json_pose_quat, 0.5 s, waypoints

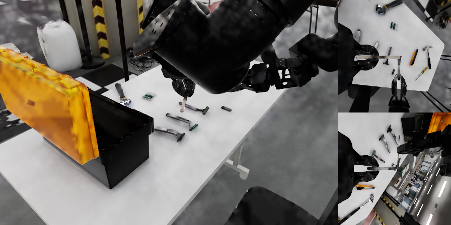R 312 -85 114, 91 18 -37, 35 -83 44, 15. L 370 57 124, 5 -46 -88, -93 -33 12, 12. Camera -36 663 544, 51 -65 -57, -79 -62 0
{"right": {"position": [0.312, -0.085, 0.114], "rotation": [0.081, 0.780, 0.280, 0.553], "gripper": 0.015}, "left": {"position": [0.370, 0.057, 0.124], "rotation": [0.184, 0.802, -0.547, 0.155], "gripper": 0.012}}

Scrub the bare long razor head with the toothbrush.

{"right": {"gripper": 0.000}, "left": {"position": [0.378, 0.041, 0.133], "rotation": [0.176, 0.805, -0.548, 0.146], "gripper": 0.008}}
